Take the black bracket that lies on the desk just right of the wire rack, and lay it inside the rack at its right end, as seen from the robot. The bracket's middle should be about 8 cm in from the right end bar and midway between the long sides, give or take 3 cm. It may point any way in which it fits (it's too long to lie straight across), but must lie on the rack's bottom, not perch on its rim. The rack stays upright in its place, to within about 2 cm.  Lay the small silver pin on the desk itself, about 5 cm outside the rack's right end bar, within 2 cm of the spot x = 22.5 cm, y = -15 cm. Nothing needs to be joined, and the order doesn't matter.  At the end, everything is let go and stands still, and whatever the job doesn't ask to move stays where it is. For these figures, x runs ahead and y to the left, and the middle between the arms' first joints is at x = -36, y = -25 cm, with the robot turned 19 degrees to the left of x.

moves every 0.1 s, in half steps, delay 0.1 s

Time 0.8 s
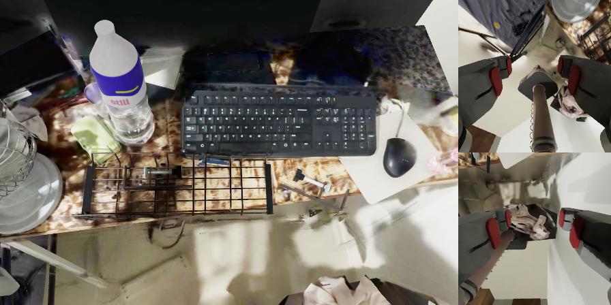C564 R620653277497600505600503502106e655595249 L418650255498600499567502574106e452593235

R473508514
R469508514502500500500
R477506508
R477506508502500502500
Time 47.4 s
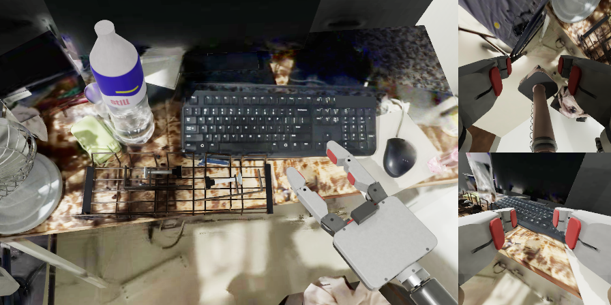C564 R554678330451521584584487553093e653643208 L418650255497600499567502574106e452593235

hold
hold
R500500500500500500507
hold
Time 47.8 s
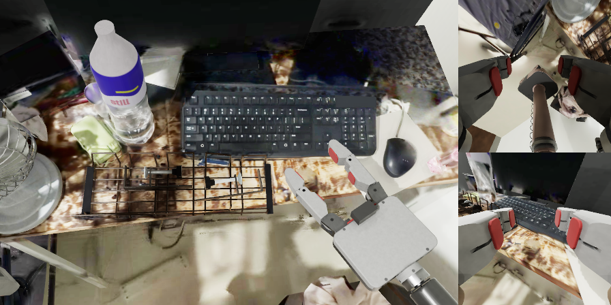C564 R554678330451521584584487553091e653643208 L418650255497600499567502574106e452593235

hold
R500500500500500500507
hold
hold
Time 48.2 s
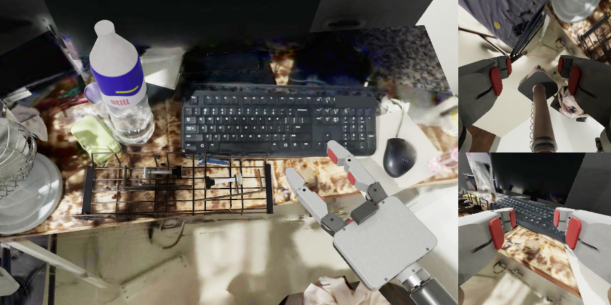C564 R554678330451521584584487553085e653643208 L418650255497600499567502574106e452593235

R500500500500500500509
hold
hold
R500500500500500500507
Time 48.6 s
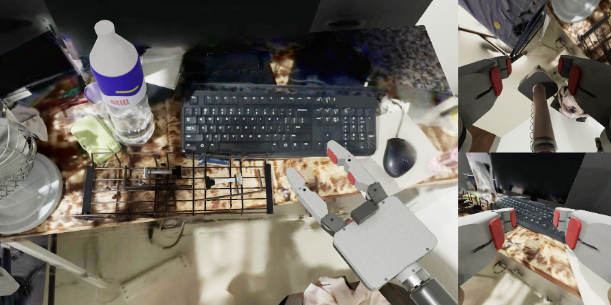C564 R554678330451521584584487553094e653643208 L418650255497600499567502574106e452593235

hold
hold
R500500500500500500505
hold
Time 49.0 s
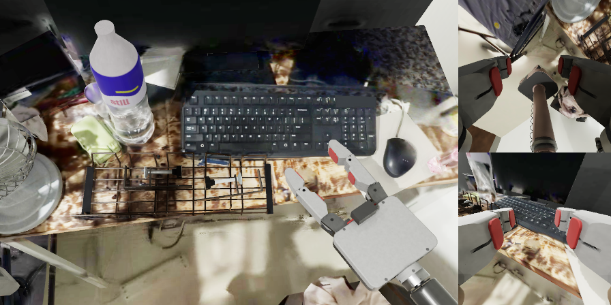C564 R554678330451521584584487553086e653643208 L418650255497600499567502574106e452593235

hold
hold
hold
hold
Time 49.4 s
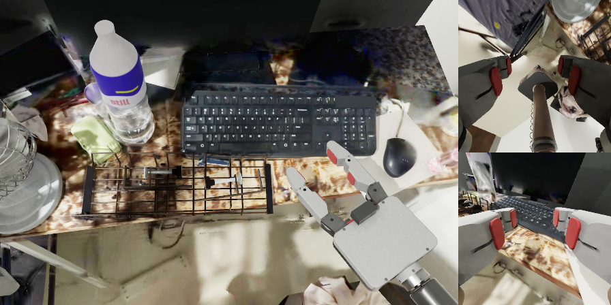C564 R554678330451521584584487553093e653643208 L418650255497600499567502574106e452593235

hold
hold
R500500500500500500506
hold
